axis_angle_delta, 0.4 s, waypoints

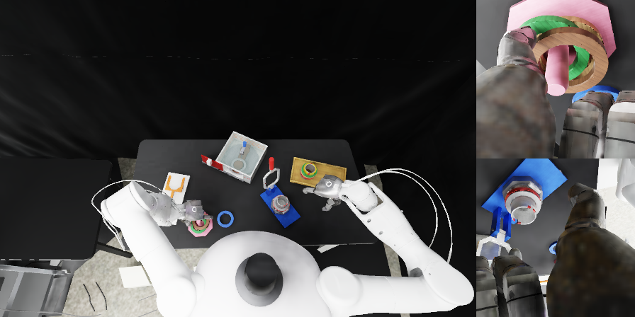R 345 -272 238, 1 0 -100, -74 -67 0, 84, tips -53 -54 197, -49 -151 196, -18 -80 94, 2 -80 88, 23 -81 82. L 309 245 44, 10 4 -99, 37 -93 0, 84, tips -52 55 197, -52 153 196, -17 77 97, 3 78 91, 24 78 85. Camera 8 50 1295, 45 1 -90, 0 -100 -1

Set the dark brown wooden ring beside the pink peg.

right position: 0.0 0.0 0.0; rotation: 0.59 0.50 -0.64 0.1; gripper: 8.6; thumb: 0.0 -0.1 0.0; index: 0.0 0.1 0.0
left position: 0.0 0.0 -0.3; rotation: 0.42 0.59 0.69 0.1; gripper: 7.9; thumb: 0.1 0.3 0.0
